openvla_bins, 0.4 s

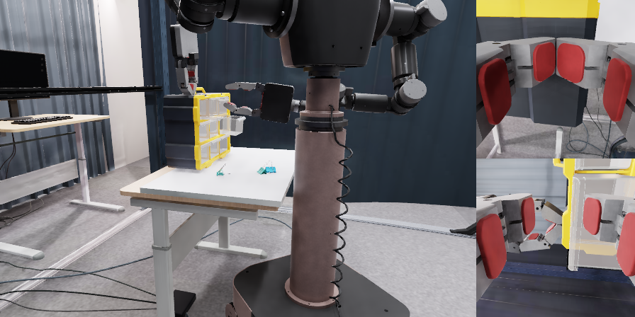R -43 -259 1306, -96 -19 21, -14 96 24, 53. L -195 -256 1291, 4 93 36, -33 35 -88, 3. Camera 355, 0 -97 -23

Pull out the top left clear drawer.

128 133 131 128 128 128 129 129 124 127 128 128 128 10
